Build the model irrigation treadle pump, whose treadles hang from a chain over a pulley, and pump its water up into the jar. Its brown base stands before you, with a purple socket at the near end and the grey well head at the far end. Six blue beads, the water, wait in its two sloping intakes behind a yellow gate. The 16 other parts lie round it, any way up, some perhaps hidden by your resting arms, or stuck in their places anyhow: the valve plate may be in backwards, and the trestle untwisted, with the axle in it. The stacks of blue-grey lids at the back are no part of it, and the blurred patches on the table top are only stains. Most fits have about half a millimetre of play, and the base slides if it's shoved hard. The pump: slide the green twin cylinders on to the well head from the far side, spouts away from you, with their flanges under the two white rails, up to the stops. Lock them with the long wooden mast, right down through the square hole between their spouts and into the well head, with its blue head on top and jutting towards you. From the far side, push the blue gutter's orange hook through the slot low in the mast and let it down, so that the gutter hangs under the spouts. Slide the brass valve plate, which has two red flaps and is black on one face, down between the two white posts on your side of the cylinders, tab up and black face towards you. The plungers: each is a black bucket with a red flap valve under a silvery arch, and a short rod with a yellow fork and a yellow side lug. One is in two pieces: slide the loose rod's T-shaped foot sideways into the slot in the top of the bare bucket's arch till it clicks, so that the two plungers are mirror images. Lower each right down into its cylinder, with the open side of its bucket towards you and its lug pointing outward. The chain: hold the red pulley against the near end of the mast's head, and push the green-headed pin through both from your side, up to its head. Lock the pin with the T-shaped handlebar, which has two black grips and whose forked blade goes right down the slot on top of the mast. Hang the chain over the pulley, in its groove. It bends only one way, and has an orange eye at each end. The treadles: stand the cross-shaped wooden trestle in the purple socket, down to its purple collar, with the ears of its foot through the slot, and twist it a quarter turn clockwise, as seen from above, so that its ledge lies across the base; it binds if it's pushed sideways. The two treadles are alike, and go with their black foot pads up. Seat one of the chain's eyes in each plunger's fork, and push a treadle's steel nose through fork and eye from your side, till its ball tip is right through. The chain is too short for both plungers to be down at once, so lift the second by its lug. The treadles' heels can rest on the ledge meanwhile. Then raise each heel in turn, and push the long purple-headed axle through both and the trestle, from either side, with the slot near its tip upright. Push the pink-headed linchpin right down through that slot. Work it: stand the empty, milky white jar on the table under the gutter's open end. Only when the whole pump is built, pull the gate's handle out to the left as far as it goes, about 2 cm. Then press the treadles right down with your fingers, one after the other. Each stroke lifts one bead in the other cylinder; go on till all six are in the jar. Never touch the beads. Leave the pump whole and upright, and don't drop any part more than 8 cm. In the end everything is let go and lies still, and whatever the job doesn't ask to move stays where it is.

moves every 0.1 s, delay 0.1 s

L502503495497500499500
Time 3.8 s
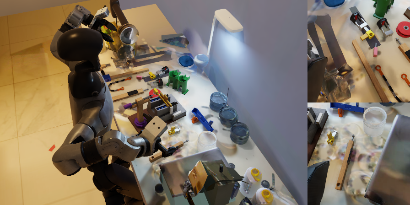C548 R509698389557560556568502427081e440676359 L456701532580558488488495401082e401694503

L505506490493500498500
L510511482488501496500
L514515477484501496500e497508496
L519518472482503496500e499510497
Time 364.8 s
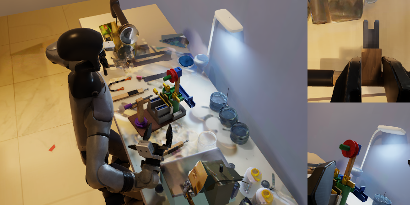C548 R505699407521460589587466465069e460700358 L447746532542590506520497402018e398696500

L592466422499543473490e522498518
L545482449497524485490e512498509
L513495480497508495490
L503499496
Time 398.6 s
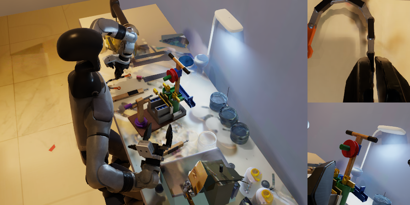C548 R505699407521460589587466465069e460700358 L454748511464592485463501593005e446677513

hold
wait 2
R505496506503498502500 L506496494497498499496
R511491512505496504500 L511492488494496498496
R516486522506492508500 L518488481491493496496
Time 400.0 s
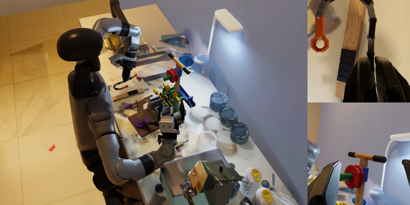C548 R515688427510453588598488483056e475701363 L465740499476587457448526581005e450675512

R506484537498489506495 L519489484489491496496
R503492525498493506500 L515492489492493497496
R500493526496493505488 L514492490492493496496
R499490531495491504488 L514492489490492496496
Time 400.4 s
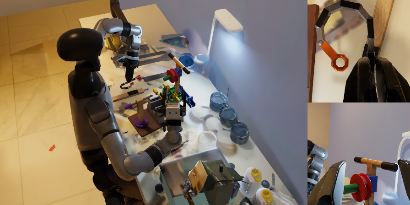C548 R517684437503456590600494494046e482701367 L470737494483583447443536574005e452676511

R497486539494489503494 L517490486488491495496
R498493526495493503500 L513493490492493496496
R496494526493494502491 L513493491492493495496
R493491531492492501491 L514493491491492495496
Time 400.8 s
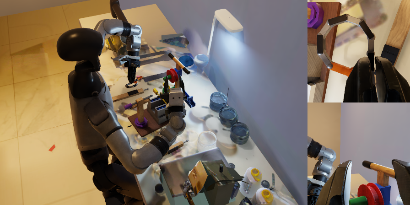C548 R516681448495462592600497504036e488700372 L473735491490577437439545565005e452677511

R490488538490490500495 L516491489488491495496
R494495525493494501500 L513492493492493496496
R493497525491496500492 L513492492491493495496
R489494530489495497492 L514492491489491494496
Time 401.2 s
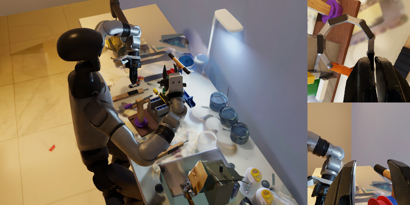C548 R513678459486472595599498514028e494697377 L476734488499570428435554554005e451679512

R486492532488493496500 L514492492489491494496
R484497532485495494500 L517490492487489493496
R484499533483496492500 L518490492485487493496
R488499523487497494500 L514491494489490494496
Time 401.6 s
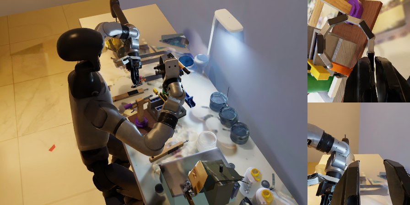C548 R508676470478488597597495522022e500691383 L479732485510559420433563538005e450682513

R489503521487499493500 L515490495489490493496
R489502522485501490500e509483520 L515490495486488492496
R485501524483501485500 L515490494483486492496
R487503520483503484500 L515489496483486491496
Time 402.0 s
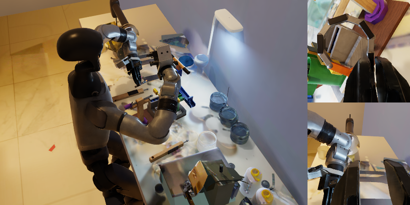C548 R502677478475508596596489526022e503685390 L483731483524544414432571518005e448685514

R491503515485504484500 L514488497483487491496
R492505512487504486500 L513488498483486491496
R496504509490504488500 L512487499484486491496
R497502507492504489500 L511487500483486491496
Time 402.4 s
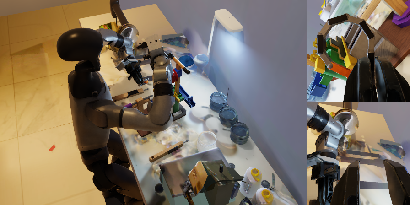C548 R498679483481529594594476526022e504677396 L486729482542523412437577491005e444691515

R499499504496503493500 L510487501483486491496
R499497502499501496500 L510486502483486491496
R499496502 L510485502483487491496
R500495502 L509485503483487491496
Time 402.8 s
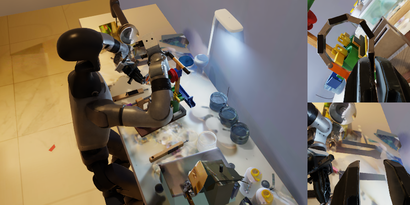C548 R498681484486536592593472525022e504674398 L488726482557501418447577464005e441695515

R500494502 L507485503483487492496
R499494502 L507484504484486492496e497503500
R500493502 L507482504483486492496e497502500
R500493502 L505484504483486493496
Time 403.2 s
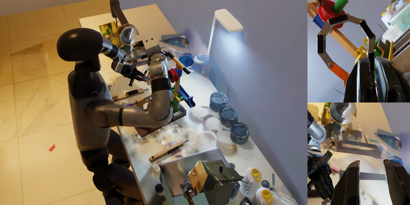C548 R498681484486536592593472525022e504674398 L490721483569480430461571441005e439698514

R500494502 L505484505482486494496
R500493502 L507479506482485493496
R500493502 L507477506482485493496
R500493502 L507476506482485493496
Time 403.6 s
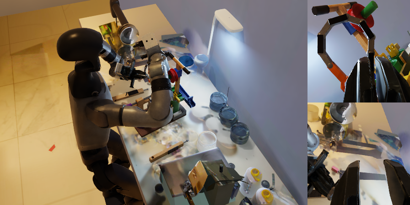C548 R498681484486537592593472525022e504674398 L492716484577462448477559422005e437700514

R500493502 L507475507482485493496
R500493502 L507473507482485493496
R500494502 L507471506482485493496e491506499
R500496501 L507470505482485493496e491507498
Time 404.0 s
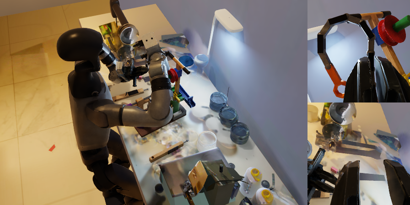C548 R498680484486536592592471525022e504674399 L493708486580448471495542409005e436701514

R499497500 L509464504482486493496
R499498500 L509462502484487492496
R499498500 L506474502488491495496
R499498500 L505480501490493497496
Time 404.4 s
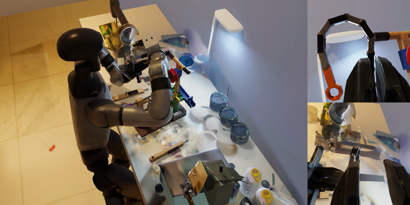C548 R498680485486536592592471525022e504674399 L496698487579438496513523403005e435703514

R499498500 L504481501492494497496e498508498
L504481500492494497496e497510497
L503482501493495497496
L502485500496497497496
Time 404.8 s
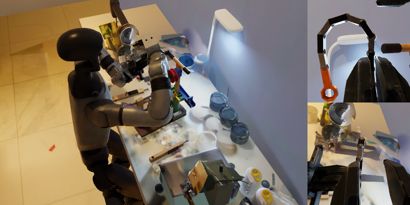C548 R498680485486536592592470525022e504674399 L498693488577437508521513403005e435705513

L501489500497498498496
L501490499497498498496
L501490499496498498496e498508497
L501491499496499499496e497509497
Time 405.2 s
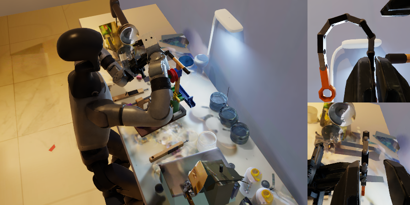C548 R498680485487535593592470525022e504674399 L498690488575436513524509403005e436706513

L501490500497499498496
L501488499498499497496
L501491499
L500494499
